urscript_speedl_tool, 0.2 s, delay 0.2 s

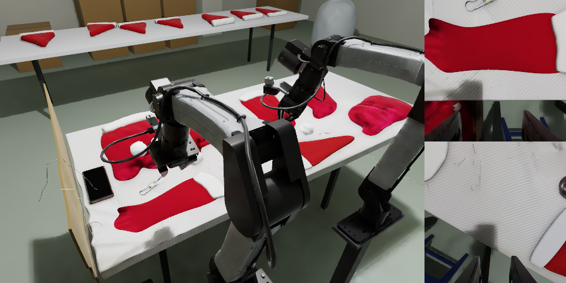R 211 434 731, -31 93 17, 49 1 87, 24. L -102 458 537, -18 94 29, 86 1 51, 48. Camera 659, 0 57 82, 100 0 0

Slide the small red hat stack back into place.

speedl(in_tool([0.000, 0.000, 0.000, 0.00, 0.00, 0.00]), a=5) # right
rq_move(190) # right
speedl(in_tool([0.003, 0.002, 0.004, -0.01, -0.01, 0.00]), a=5) # left
rq_move(129) # left
